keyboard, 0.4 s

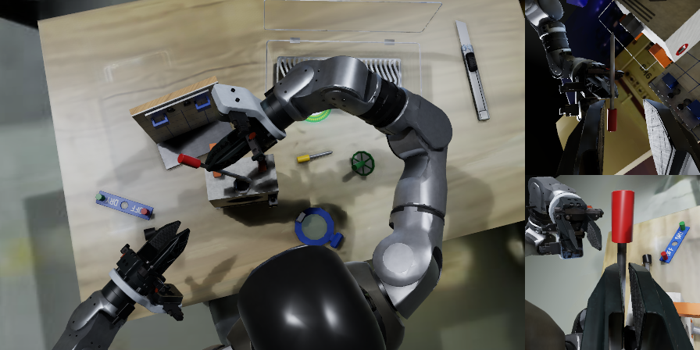R -70 707 136, -77 36 -53, -32 49 81, 5. L -120 747 43, 66 6 75, -56 70 45, 26. Camera 931, 0 99 17, 100 0 0

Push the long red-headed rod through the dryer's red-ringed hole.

R> f2 s13 k3 q1 j3 x5 L> d6 r3 s1 i3 e3 j2
